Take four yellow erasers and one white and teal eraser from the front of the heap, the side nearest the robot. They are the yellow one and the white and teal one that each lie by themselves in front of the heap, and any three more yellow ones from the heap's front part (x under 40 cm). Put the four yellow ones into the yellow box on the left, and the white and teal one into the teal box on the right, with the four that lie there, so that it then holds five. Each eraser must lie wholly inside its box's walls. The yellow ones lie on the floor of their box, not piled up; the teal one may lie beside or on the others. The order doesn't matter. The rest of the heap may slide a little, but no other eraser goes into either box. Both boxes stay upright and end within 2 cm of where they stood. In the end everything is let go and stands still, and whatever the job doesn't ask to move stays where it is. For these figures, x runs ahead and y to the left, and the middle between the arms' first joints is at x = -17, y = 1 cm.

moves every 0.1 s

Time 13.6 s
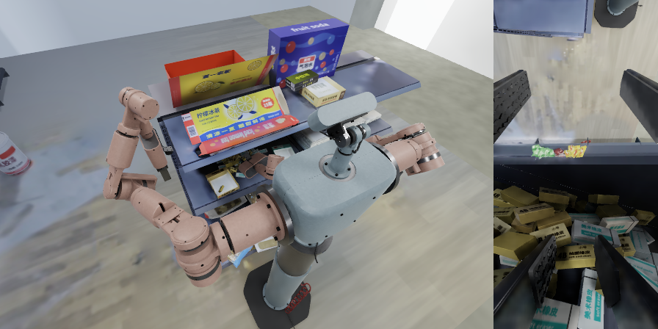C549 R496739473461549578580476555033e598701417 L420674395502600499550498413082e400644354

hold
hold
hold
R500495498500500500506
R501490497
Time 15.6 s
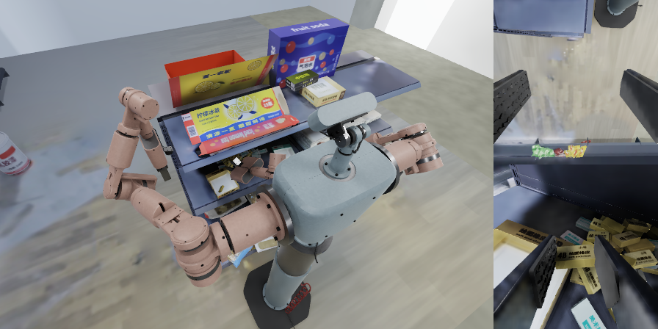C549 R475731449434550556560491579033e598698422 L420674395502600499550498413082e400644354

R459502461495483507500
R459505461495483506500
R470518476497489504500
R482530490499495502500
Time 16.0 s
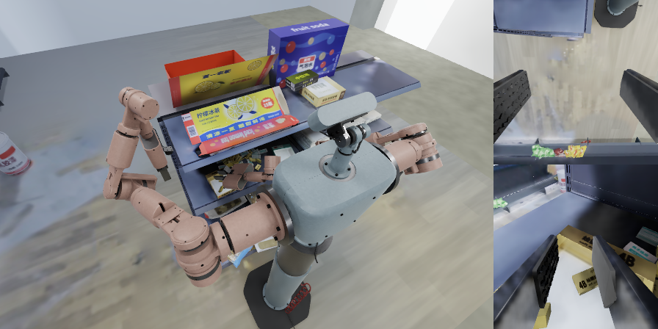C549 R461736438421547539544499590030e596696422 L420674395502600499550498413082e400644354

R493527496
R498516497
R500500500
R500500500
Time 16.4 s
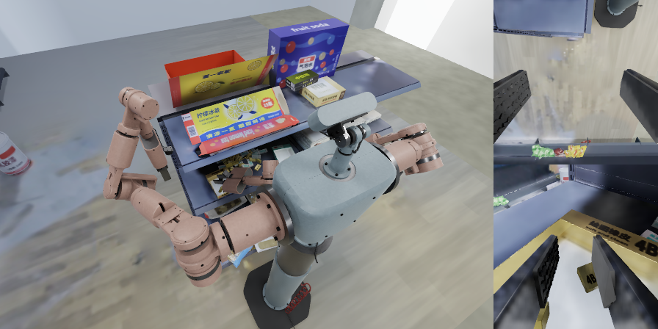C549 R460741437420547538543499590030e595697420 L420674395502600499550498413082e400644354

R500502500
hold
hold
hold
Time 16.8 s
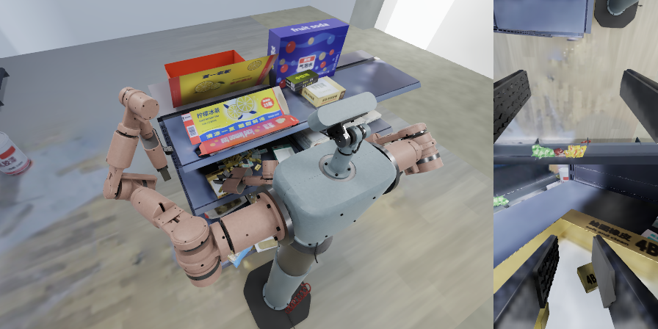C549 R460742437421547539543499590030e596697421 L420674395502600499550498413082e400644354

R505493499500496500515
R511487499500493500515
R520491507500490500513
R525497511500488500508
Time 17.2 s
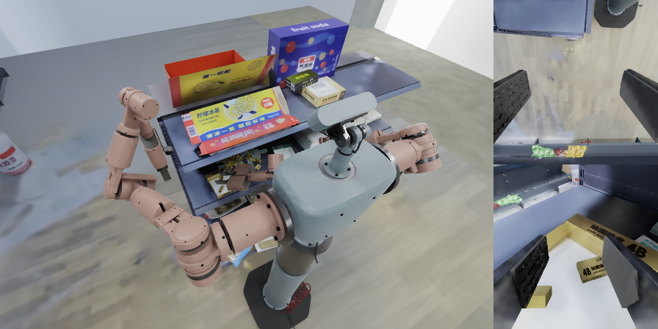C549 R465738436416547528532500595050e602696430 L420674395502600499550498413082e400644354

R514508513500492500500
R500516510500497500500
R494515504
R494511501
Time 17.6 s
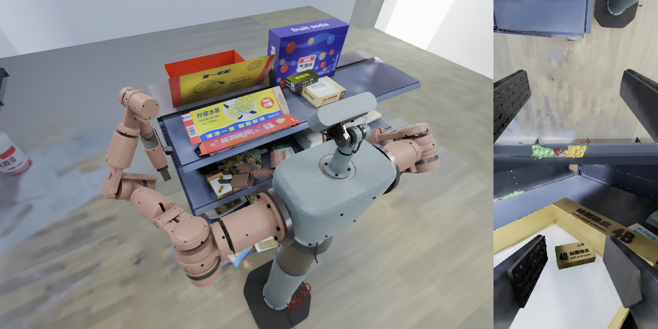C549 R466744440415547524527500596051e605694436 L420674395502600499550498413082e400644354

R496505500
hold
hold
hold
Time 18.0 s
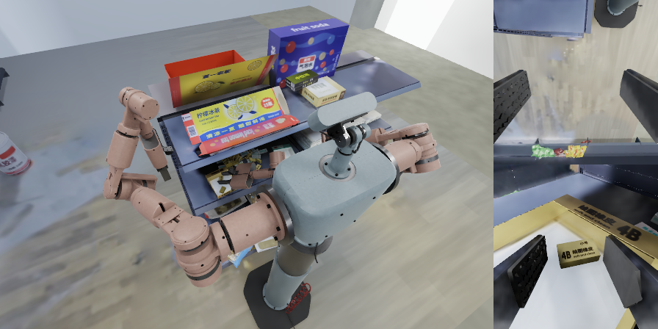C549 R466744440415547524527499596051e605694435 L420674395502600499550498413082e400644354

hold
R500500502500500500493
R499500503500500500493
R499500502500500500481
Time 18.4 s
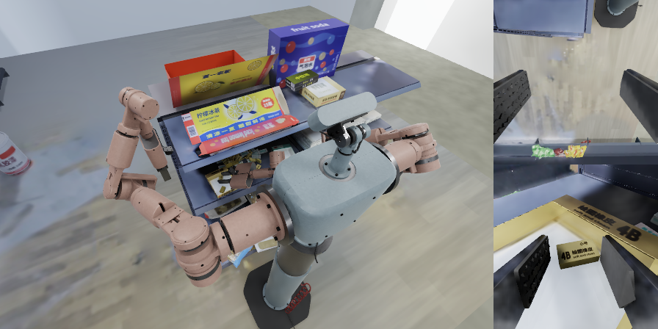C549 R465744440415547524527500596042e604694436 L420674395502600499550498413082e400644354

R500500501500500500483
R500500500500500500492
R500500500500500500494
R500500500500500500494
R500500500500500500495
R499493498500500500505
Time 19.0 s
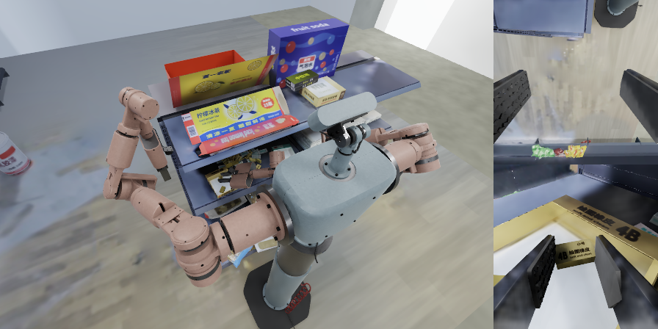C549 R465744441415547524527500596035e604694436 L420674395502600499550498413082e400644354

R498485496
R498489497
R499496498
hold
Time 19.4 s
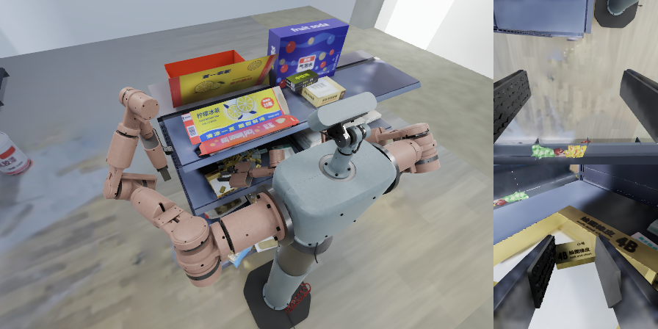C549 R465741440415547524527500596035e603694435 L420674395502600499550498413082e400644354

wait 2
R494500495500506500500
R487501490500513500500
R486503484500512500500
R488505485500509500500
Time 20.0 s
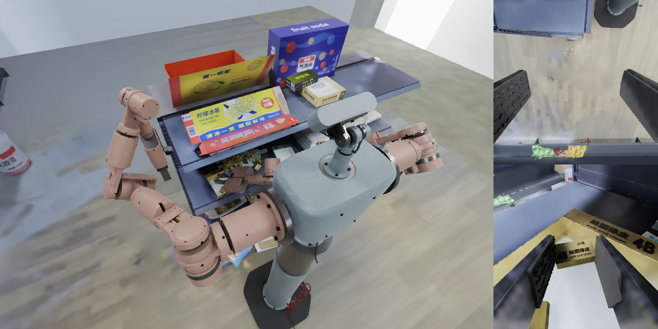C549 R461742436419547536541499591035e597697422 L420674395502600499550498413082e400644354

R493507491500504500500
R496507495
R498504498
hold
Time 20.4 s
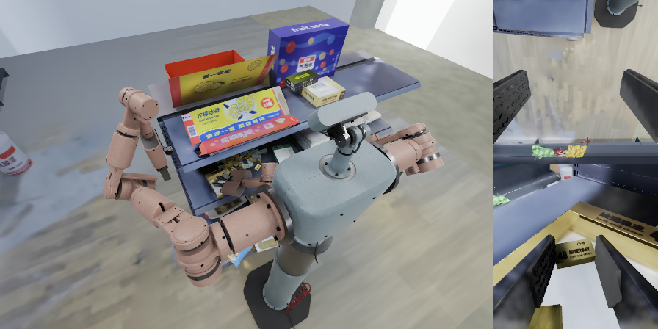C549 R459744435420547538543498590035e594698417 L420674395502600499550498413082e400644354

R500500500500500500514
R500500500500500500511
hold
hold
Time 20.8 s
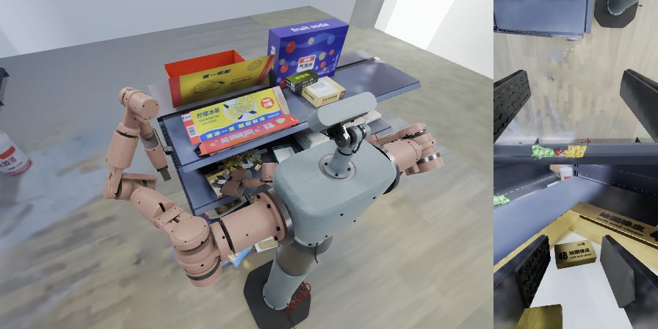C549 R459744435420547538543498590046e595698417 L420674395502600499550498413082e400644354

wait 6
R507484501501501503500
R515468503502503505500
R531473510501506503536
R543483517500509501536
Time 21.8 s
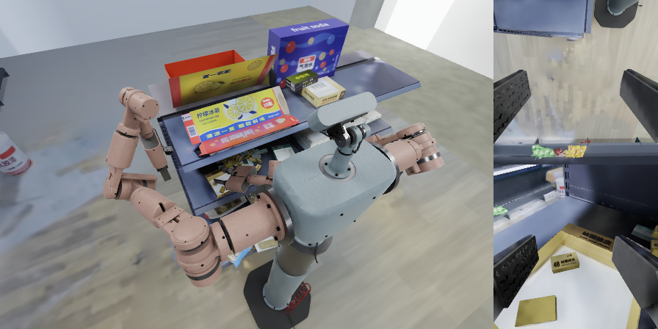C549 R467733437420542544548500588075e601701419 L420674395502600499550498413082e400644354

R529495512500506500513
R509500503
hold
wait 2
R504500503500502499500e501500501
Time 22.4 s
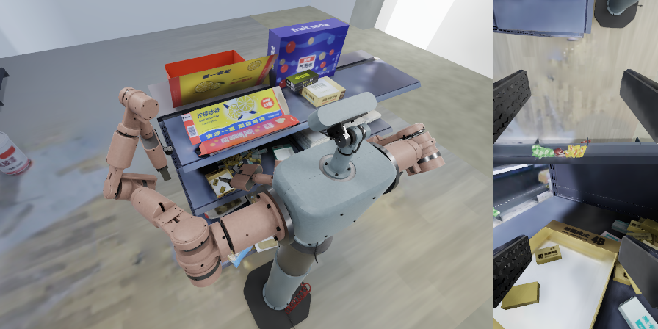C549 R473732439423542547552500586081e605703420 L420674395502600499550498413082e400644354

R517501512498505498500e506501506
R534502521497509497500e513502512
R550503529496513495500e519502518
R560503531496514494500e522501520
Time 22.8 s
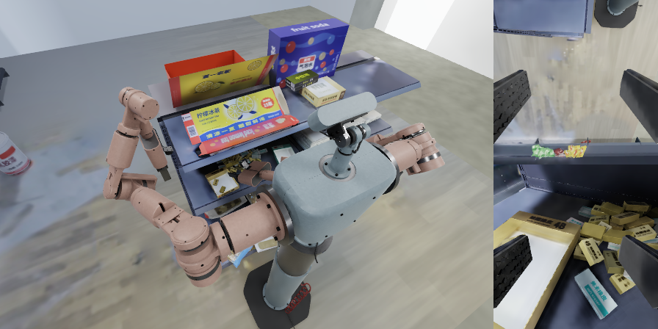C549 R488733448432549555564501577081e610704424 L420674395502600499550498413082e400644354

R566502530496515494500e524500522
R568502526496515494500e524499521
R563500520496513495500e522498518
R551500515497510496500e518498515
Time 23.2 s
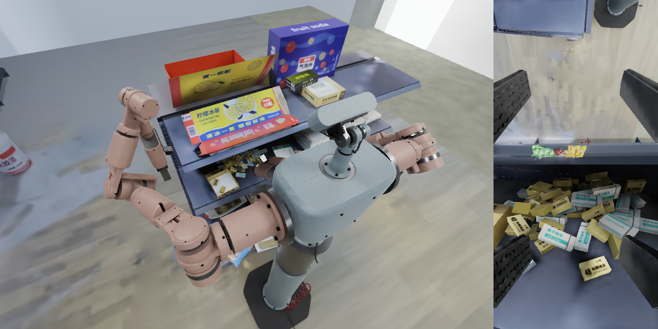C549 R514733457448557564578501562081e619704432 L420674395502600499550498413082e400644354

R532500509499506497500e511498509
R513500504e504499504
R503500501
hold
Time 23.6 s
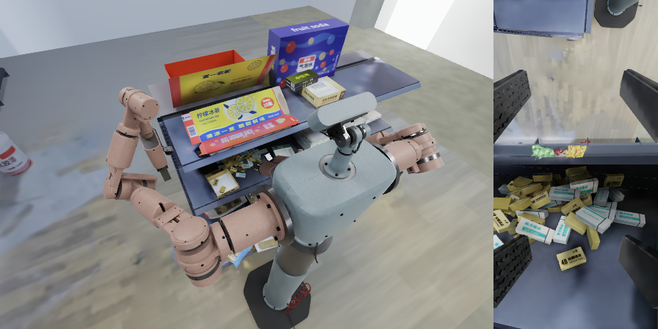C549 R520733459452558566580499560081e622703434 L420674395502600499550498413082e400644354

hold
hold
R499503499500491500472
R498506498500483500472
R499512503500483500488
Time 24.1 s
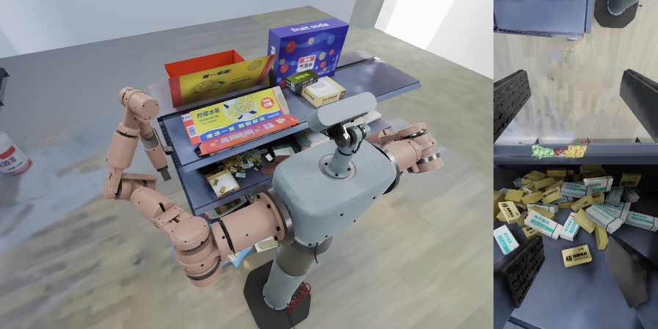C549 R519735458442558557570500571056e628701440 L420674395502600499550498413082e400644354

R497516505500485500500e528481531
R496518507500492499500e513486520
R495518510
R494515506
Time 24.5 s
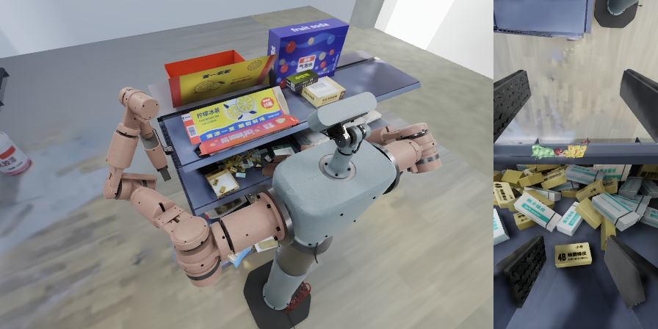C549 R517742461437559551563499578054e634697446 L420674395502600499550498413082e400644354

R495511503
R498506501
Re499497504
Re499496504
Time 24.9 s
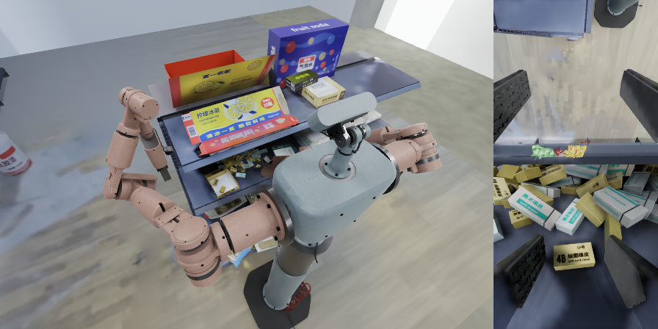C549 R516744462437559551562499578054e634697446 L420674395502600499550498413082e400644354

hold
hold
hold
R498500500500500500489
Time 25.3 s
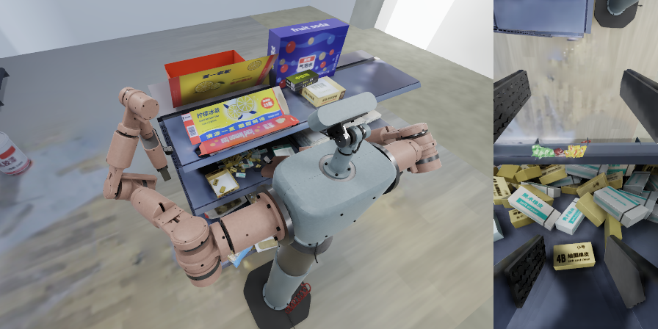C549 R516744462437559551562499578051e633697447 L420674395502600499550498413082e400644354

R497501500500500500489
R498501500500500500481
R499500500500500500484
R499499500500500500492
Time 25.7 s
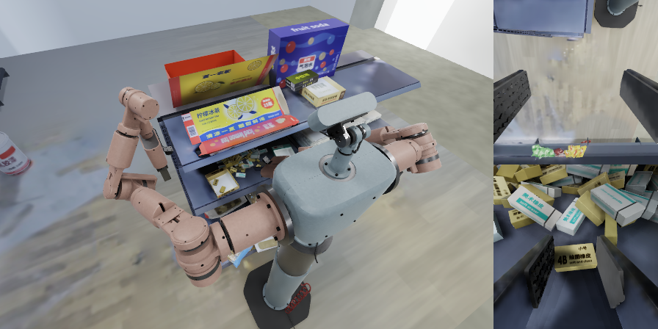C549 R516744462437559551562499578037e633697446 L420674395502600499550498413082e400644354

R500500500500500500493
R500500500500500500493
R501493499
R503486498
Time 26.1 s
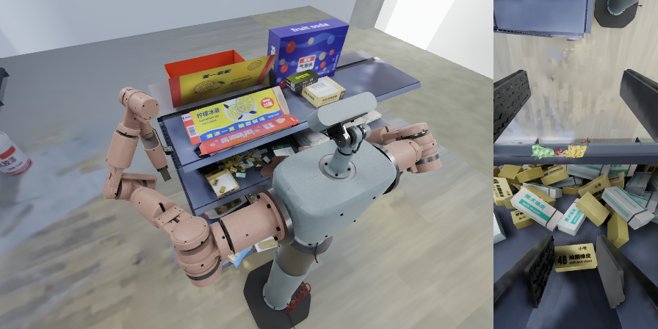C549 R516743461437559551562499578037e632696447 L420674395502600499550498413082e400644354

R506471496500506500490
R508459495500512500490e472492501
R501471494500507501490e478492502
R498489498
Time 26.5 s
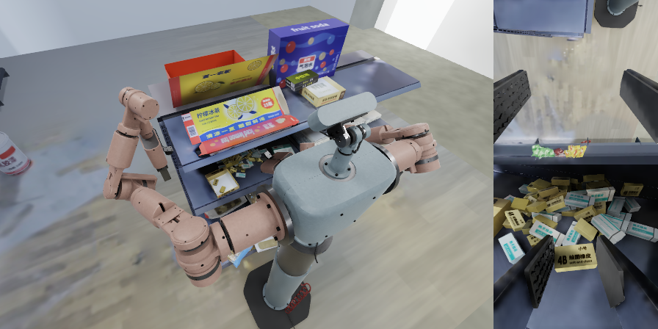C549 R517731459442559557570500571037e625694447 L420674395502600499550498413082e400644354

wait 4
R499501499e500501499
R495503495499497499490e500504496
R490505490499494498490e500507493
R485506486498492498490e500509490
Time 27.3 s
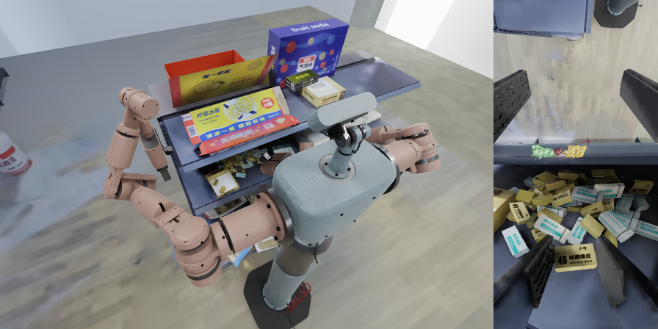C549 R515733457441561553565498576037e626696445 L420674395502600499550498413082e400644354

R481507482497490498490e499512486
R479507480496489499490e500514483
R477506479496488500490e500515481
R476504480497488501490e500515479
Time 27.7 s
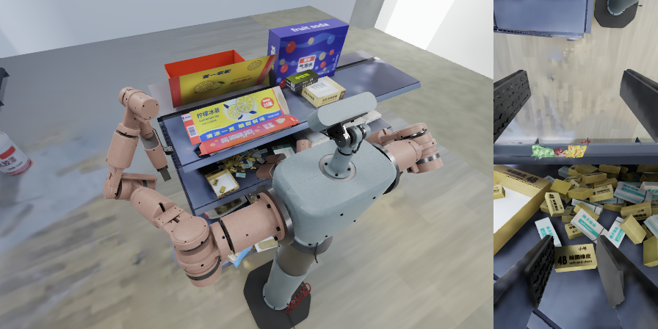C549 R506736449434564540550499586037e626701439 L420674395502600499550498413082e400644354

R475501481498488503490e500515478
R475499485498488504490e501515476
R477497490499490505490e501515476
R480494495499492506490e501514476
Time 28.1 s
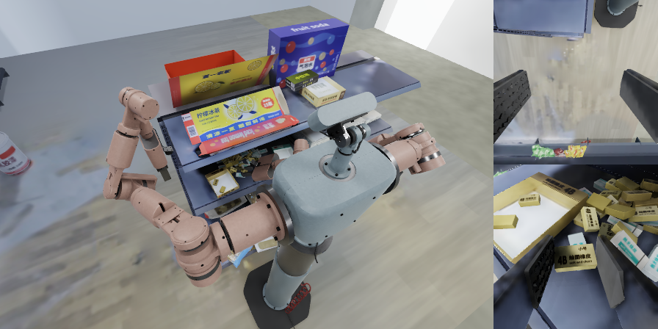C549 R496735443424560527534501594037e625707429 L420674395502600499550498413082e400644354

R483493499500493507490e502512477
R486493504501495507490e502511478
R490495507502497506490e502509480
R493495509501499506490e502508483
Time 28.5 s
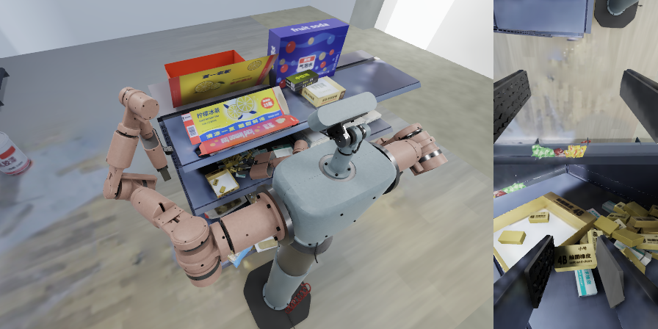C549 R491732445417552522527500596037e626711421 L420674395502600499550498413082e400644354

R495496510501499505490e502506486
R497498508501500504490e501504489
R499499505e501503493
Re500501497
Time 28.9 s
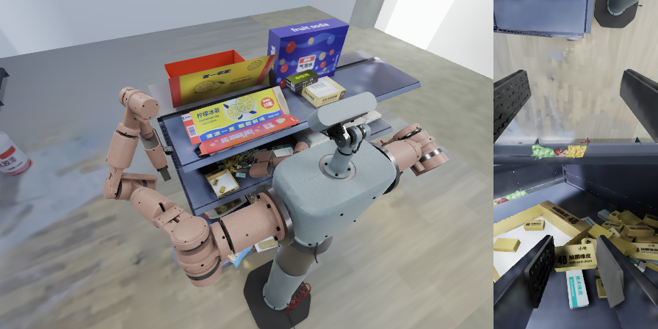C549 R490731448415548523526500597037e626713418 L420674395502600499550498413082e400644354

hold
hold
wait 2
R480500493501490501490
R461501484501480501490
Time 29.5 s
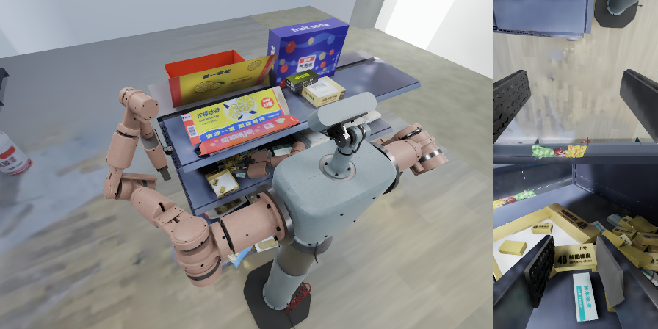C549 R484731445413547514516500599037e623710423 L420674395502600499550498413082e400644354

R454501485501477500490
R453503486500477499490
R466515492499486495490
R480528497499495491490
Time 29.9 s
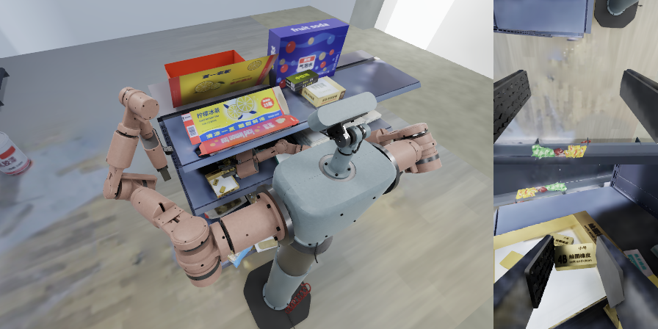C549 R469737441415552492490499600037e610697437 L420674395502600499550498413082e400644354

R491525497501497494490
R496514497
R499507499
R500502499
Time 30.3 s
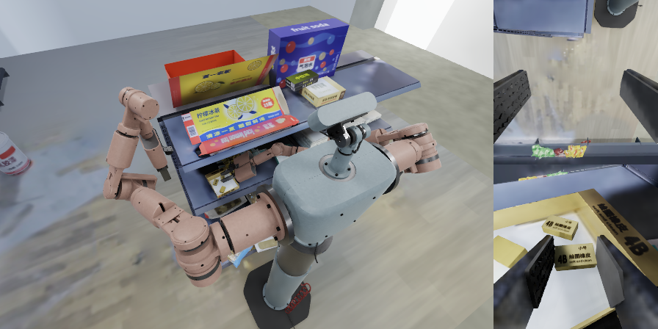C549 R468744440417555490488499599037e606695436 L420674395502600499550498413082e400644354

R500500500500501499514
R500500500500500499508
hold
hold
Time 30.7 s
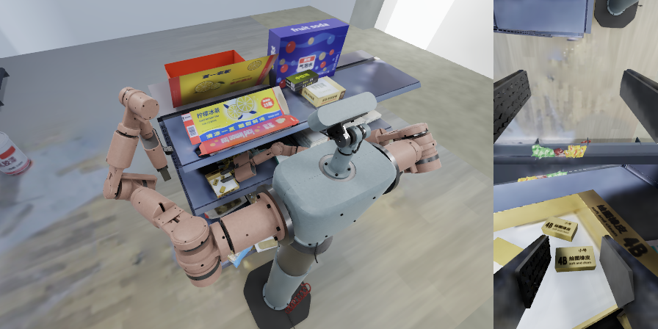C549 R468743440417555491488499599045e606695436 L420674395502600499550498413082e400644354

hold
hold
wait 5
R505484505499500506537
R510467510498500513537
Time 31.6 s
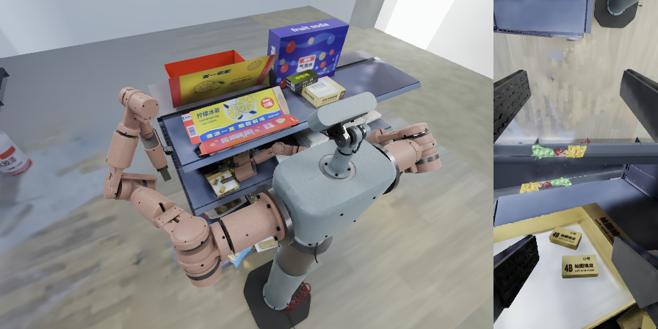C549 R468738439414550489487499599074e608696436 L420674395502600499550498413082e400644354

R509479509498500508514
R505497504
hold
hold
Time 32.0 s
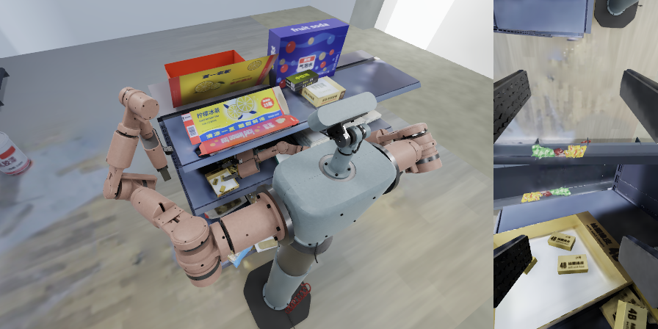C549 R470735442412546489487500599081e612698437 L420674395502600499550498413082e400644354

hold
R500499502e500501499
R500496508502500500500e498502496
R500492515e495502494
R502491521502499500500e492502492
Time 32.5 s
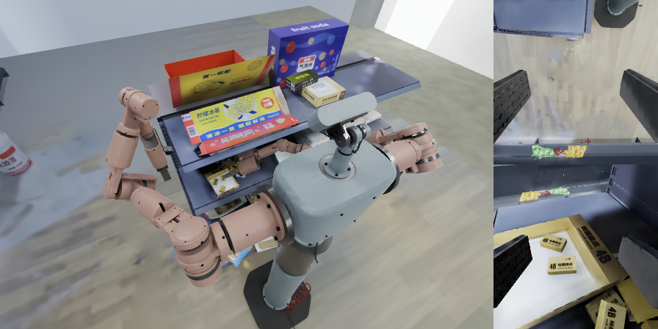C549 R470733446412547490487497599081e611698435 L420674395502600499550498413082e400644354

R506491526502498499500e489502490
R510493528501498498500e488502489
R514496528e488502489
R518500527499499498500e488502489
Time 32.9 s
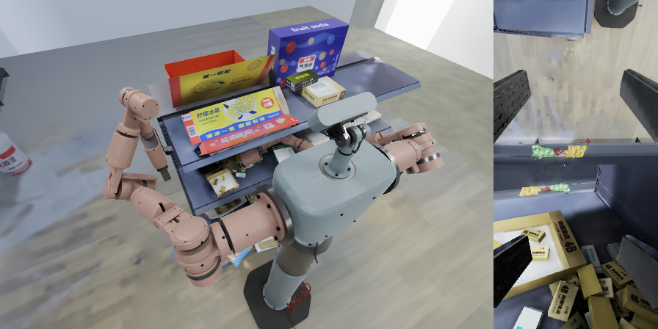C549 R475731458414549488483495598081e606699431 L420674395502600499550498413082e400644354

R522504524498498498500e488501490
R522504519497498498500e490500492
R521506514496499499500e493501494
R517505509497499499500e495501494
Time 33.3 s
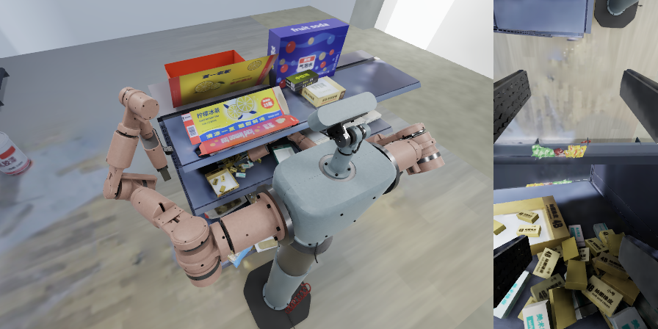C549 R484732465415551484480499598081e602699428 L420674395502600499550498413082e400644354

R511504504e497501496
R504501501e499501498
hold
hold
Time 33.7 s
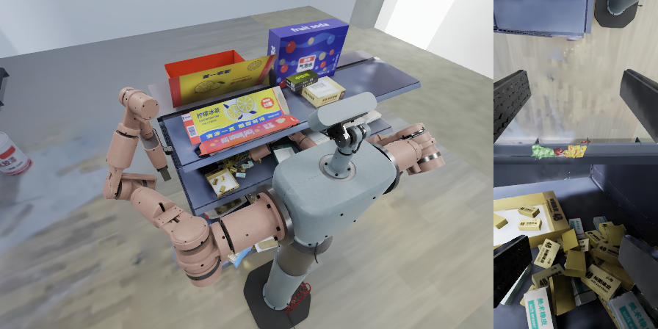C549 R486733465416551483480500598081e602700427 L420674395502600499550498413082e400644354

hold
hold
R499502500500500500460
R499504500500500500460
R496509499500500500475
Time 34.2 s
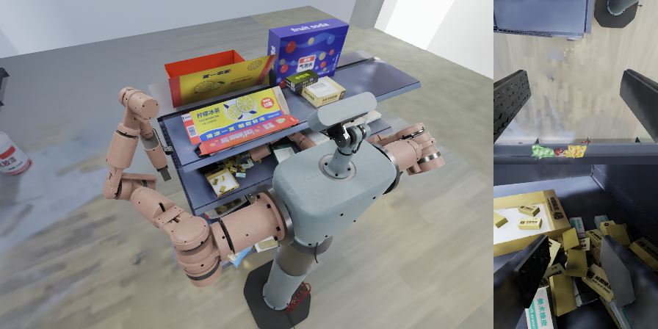C549 R486735465416551483480500598043e601699427 L420674395502600499550498413082e400644354

R492513499500500500488
R491514498500500500494
R491513498e500497505
R493511499e502497506
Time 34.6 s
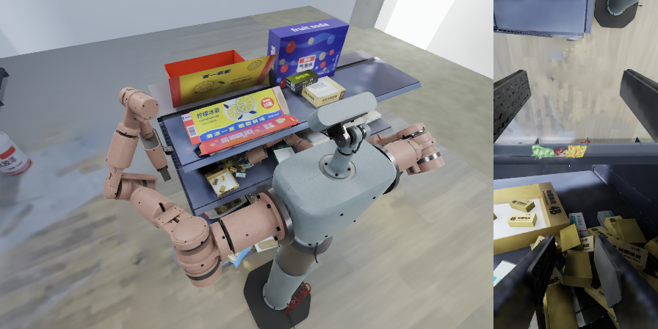C549 R482740464416551482479500598034e600698427 L420674395502600499550498413082e400644354

R495509500
R498504500
hold
hold
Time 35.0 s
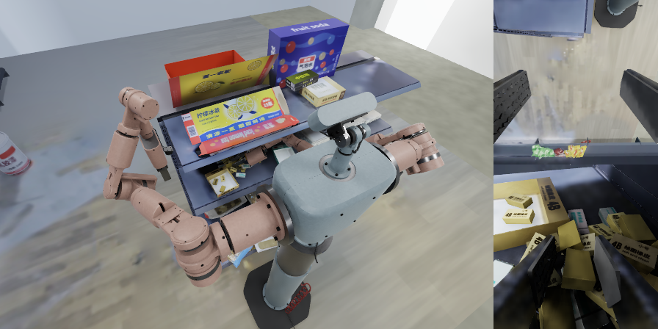C549 R481741464416551483479499598034e600698428 L420674395502600499550498413082e400644354

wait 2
R499500501500500500494
R499500502499500500494
R500500502499500500483
R500500501500500500485
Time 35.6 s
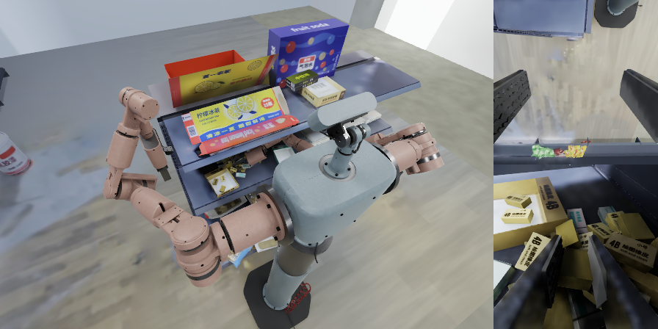C549 R481742464416551482480500598021e600697429 L420674395502600499550498413082e400644354

R500500500501500500492
R500500500500500500494
R500500500500500500494
R500500500500500500494
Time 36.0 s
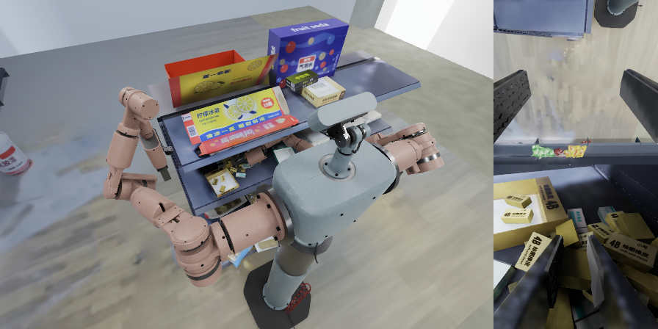C549 R481742464416551482480500598020e600697429 L420674395502600499550498413082e400644354

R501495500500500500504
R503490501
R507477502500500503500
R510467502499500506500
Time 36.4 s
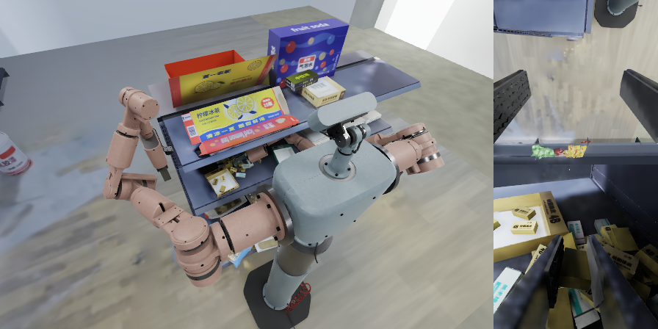C549 R482734465414548482480500598020e601698429 L420674395502600499550498413082e400644354

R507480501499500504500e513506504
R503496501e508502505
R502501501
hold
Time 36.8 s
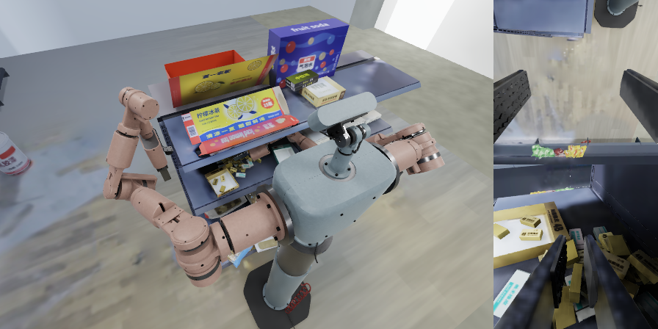C549 R484731465413546482480500598015e604700430 L420674395502600499550498413082e400644354

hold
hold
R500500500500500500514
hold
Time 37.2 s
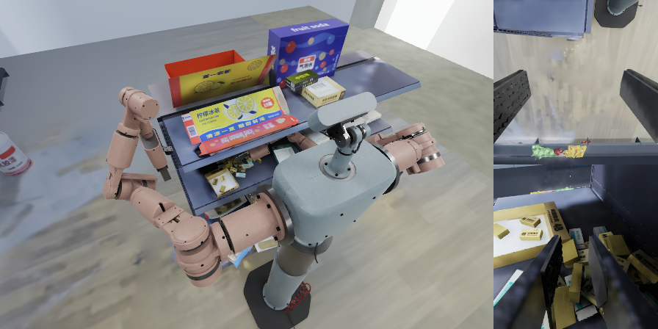C549 R484731465413546482480501598025e604700430 L420674395502600499550498413082e400644354

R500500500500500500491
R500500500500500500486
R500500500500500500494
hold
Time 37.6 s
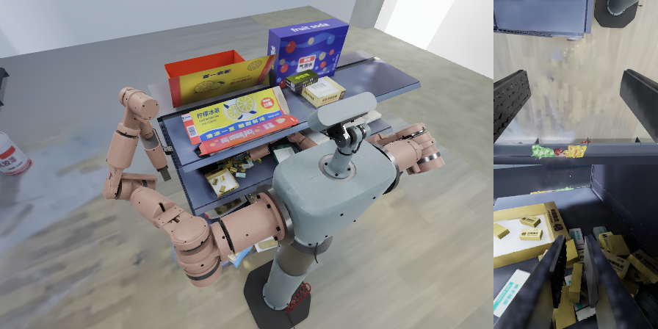C549 R484731465413546482480501598015e604700429 L420674395502600499550498413082e400644354

hold
R504505501501507497512
R507511503501514494512
R501518499502508496500
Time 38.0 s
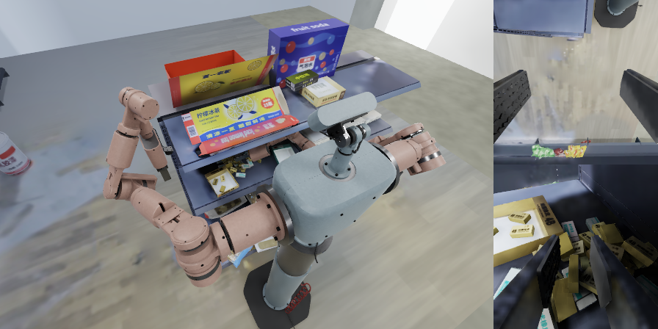C549 R485734467414550492491500600026e606703425 L420674395502600499550498413082e400644354

R492519498
R491515499
R493510499
R496505499e502499503
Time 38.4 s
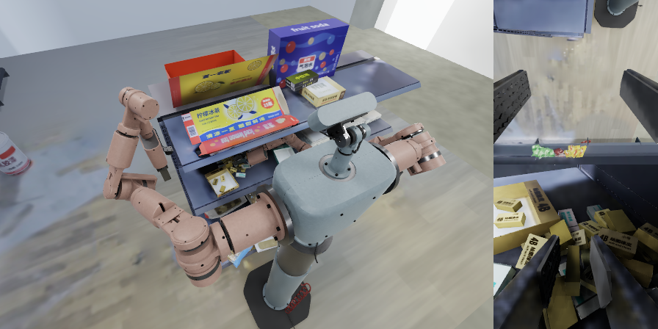C549 R483740466414551493491500600026e605703424 L420674395502600499550498413082e400644354

Re504500503
hold
hold
hold
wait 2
